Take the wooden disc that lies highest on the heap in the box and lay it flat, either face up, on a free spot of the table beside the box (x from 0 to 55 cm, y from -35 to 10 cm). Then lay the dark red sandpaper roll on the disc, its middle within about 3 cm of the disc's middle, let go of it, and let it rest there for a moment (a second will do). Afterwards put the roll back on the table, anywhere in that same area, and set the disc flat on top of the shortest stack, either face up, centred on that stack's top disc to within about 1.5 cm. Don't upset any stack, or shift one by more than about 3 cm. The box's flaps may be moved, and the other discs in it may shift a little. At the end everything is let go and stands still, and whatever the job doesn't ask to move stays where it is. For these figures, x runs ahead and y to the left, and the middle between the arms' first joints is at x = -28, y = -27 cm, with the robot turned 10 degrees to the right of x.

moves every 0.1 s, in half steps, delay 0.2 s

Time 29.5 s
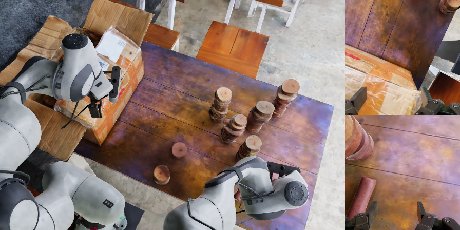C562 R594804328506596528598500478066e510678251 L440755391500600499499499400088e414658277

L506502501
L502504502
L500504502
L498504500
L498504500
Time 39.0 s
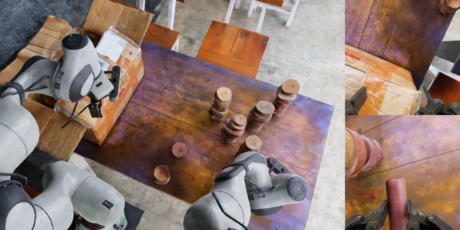C562 R579804331488596527576526440034e522666251 L440755391500600499499499400088e413658276

hold
hold
hold
R503478504
R505454507
R509408515
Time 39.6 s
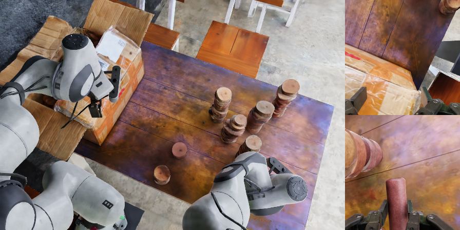C562 R580804331489596527576526440034e521666250 L440755391500600499499499400088e413658276

R508374519
R508350521
R510340520505500495490
R505334524505500495490
R500334531505500495490
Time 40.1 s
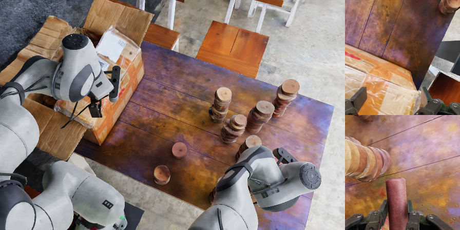C562 R582786333487596524575526440034e519669239 L440755391500600499499499400088e413658276

R476342541505500495490e476542452
R455352550e489526463
R433394552
R421430552
R416460549
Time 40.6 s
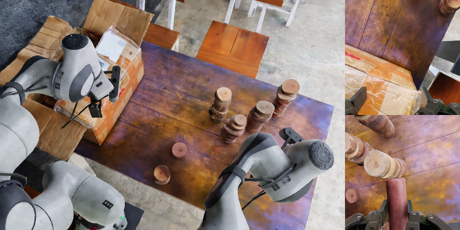C562 R579757338490596526576524440034e511680228 L440755391500600499499499400088e413658276

R440480538
R441502540
R437518545
R427528553505500503490
R439524553507500505490
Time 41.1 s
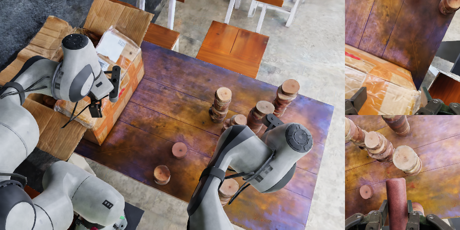C562 R565752344491597524577523440034e511682223 L440755391500600499499499400088e413658276

R437528555507500505490
R434534560509500506490
R425542564509500506490
R436534557507500507490
R433538556506500509490e520458529
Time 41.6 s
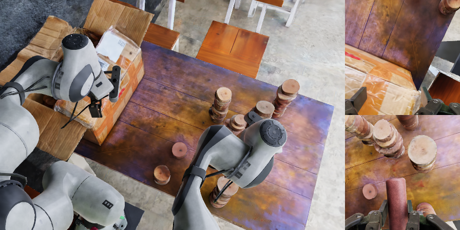C562 R555759349493597524577521439034e509684224 L440755391500600499499499400088e413658276

R430540561506500511490e521452537
R423550564507500513490
R432540558505500515490
R432542558505500515490
R431544562505500515490
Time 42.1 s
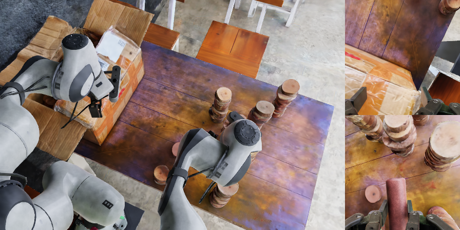C562 R545768354496597525577519439034e508686226 L440755391500600499499499400088e413658276

R423550566505500515490
R432538560505500513490
R428538561507500515490
R422538562507500515490
R415544564507500515490
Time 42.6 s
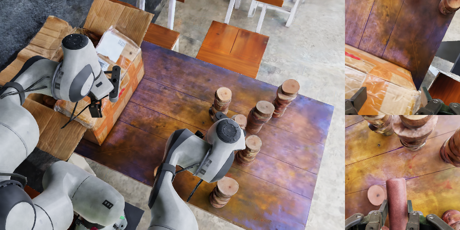C562 R536779360496597524577518439034e506686232 L440755391500600499499499400088e413658276

R425532555507500515490
R422532558507500515490
R420532560507500515490
R413536564509500515490
R424526560509500515490
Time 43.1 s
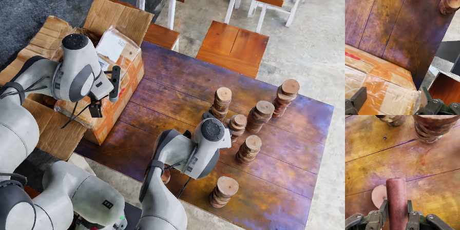C562 R527790365495597523578518440034e503689239 L440755391500600499499499400088e413658276

R433528556509502515490
R444528550511502512490
R452528548511502512490
R458522545512500510490
R464514544512500508490
